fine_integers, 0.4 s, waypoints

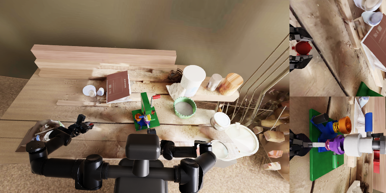R 382 -50 32, 85 23 -47, 26 -96 0, 0. L 410 452 37, 60 -37 -71, -52 -85 1, 35. Camera -110 -7 1276, 56 0 -83, 4 -100 2
38157,-4965,3168,-25631,-3472,-15324,0,40962,45206,3729,26240,-7353,10722,3532

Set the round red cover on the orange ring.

38761,-4955,3444,-25611,-3491,-15317,0,42663,36764,7563,24568,-10106,10102,2138
